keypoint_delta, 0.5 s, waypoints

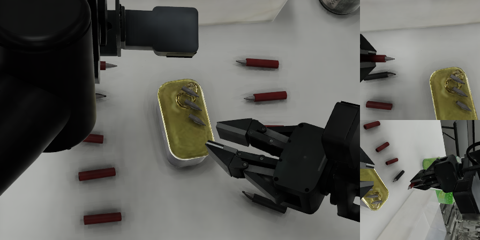R 184 758 257, -81 43 41, 45 0 89, 18. L 19 788 355, 10 97 22, 4 21 -98, 11. Camera 856, 16 93 34, 99 -17 0

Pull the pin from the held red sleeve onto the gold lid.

R443488515497498495501498504 L522481472554486452573494428
